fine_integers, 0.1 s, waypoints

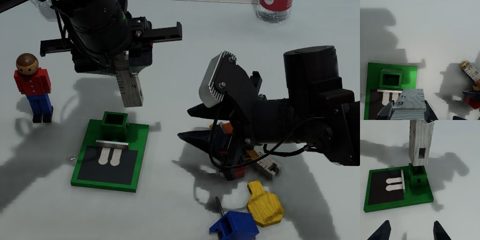R 404 -15 81, 23 88 -41, 97 -24 1, 40. L 436 79 153, 35 -11 -93, 6 -99 14, 25. Camera -31 -29 623, 63 5 -77, 7 -100 0
40428,-1475,8094,-17212,-13594,-11317,4017,43630,7938,15306,29672,1315,5279,2545

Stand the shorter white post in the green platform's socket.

40156,-1401,7951,-17142,-13696,-11284,4052,44504,9935,13205,31700,-1051,5974,0
